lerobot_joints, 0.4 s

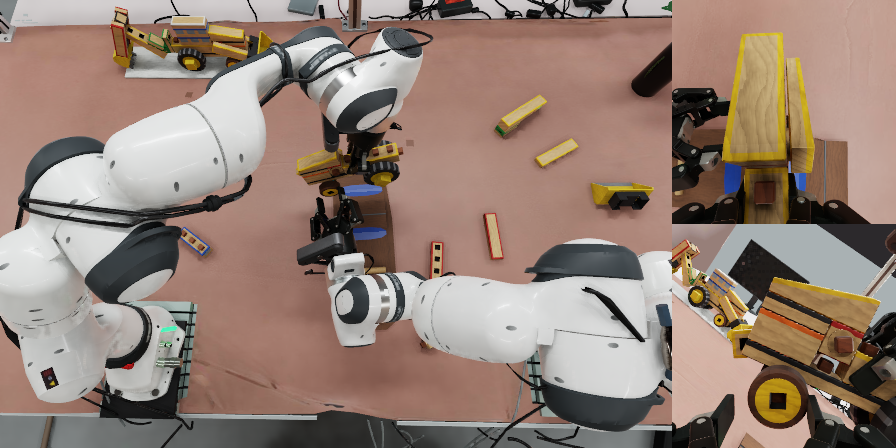R joints 100 39 -18 -115 -97 109 118, 320 66 157, 98 18 -5, 17 -79 59, 64. L joints -64 30 13 -85 -4 100 -147, 372 16 220, -10 22 -97, 99 10 -8, 32. Camera -49 27 1057, 31 3 -95, 0 -100 -3
{"right_j1.pos": 99.6, "right_j2.pos": 39.3, "right_j3.pos": -18.1, "right_j4.pos": -114.8, "right_j5.pos": -97.1, "right_j6.pos": 109.3, "right_j7.pos": 118.1, "right_grip.pos": 72, "left_j1.pos": -64.2, "left_j2.pos": 29.5, "left_j3.pos": 12.6, "left_j4.pos": -85.2, "left_j5.pos": -3.7, "left_j6.pos": 100.4, "left_j7.pos": -147.2, "left_grip.pos": 36}

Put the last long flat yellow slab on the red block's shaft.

{"right_j1.pos": 101.6, "right_j2.pos": 34.5, "right_j3.pos": -16.9, "right_j4.pos": -120.8, "right_j5.pos": -91.2, "right_j6.pos": 107.1, "right_j7.pos": 120.9, "right_grip.pos": 71, "left_j1.pos": -64.1, "left_j2.pos": 24.8, "left_j3.pos": 13.6, "left_j4.pos": -91.7, "left_j5.pos": -2.8, "left_j6.pos": 102.6, "left_j7.pos": -146.3, "left_grip.pos": 0}
